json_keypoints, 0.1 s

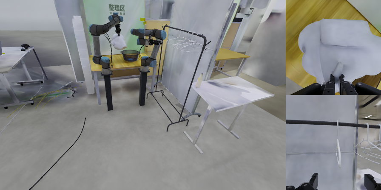R -280 -417 1223, -21 -98 1, -98 21 0, 87. L 467 26 1189, 8 -14 -99, 69 -71 16, 10. Camera -1921 381 1577, 78 -28 -55, -30 -95 6
{"right": {"points": [-254.2, -300.0, 1222.4, -227.2, -428.7, 1223.3, -332.2, -405.9, 1223.3]}, "left": {"points": [456.5, 42.4, 1307.7, 477.1, 15.1, 1191.7, 456.2, 36.4, 1186.9]}}

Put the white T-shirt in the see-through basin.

{"right": {"points": [-254.2, -299.9, 1222.4, -227.3, -428.6, 1223.3, -332.3, -405.7, 1223.3]}, "left": {"points": [478.2, -44.0, 1303.1, 500.9, -74.1, 1188.7, 488.6, -59.0, 1184.0]}}
